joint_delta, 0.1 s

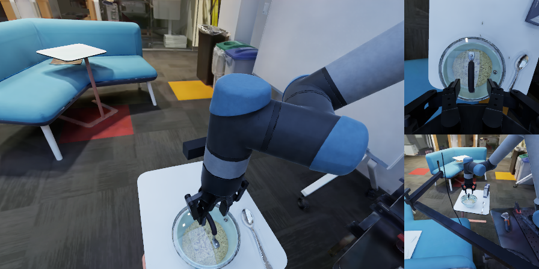R joints -144 -56 106 -139 -90 40, 400 451 154, -1 -1 -100, -8 -100 1, 46. Camera 228 639 543, 65 -49 -59, -53 -84 11

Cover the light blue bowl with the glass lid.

R499454487551501499505
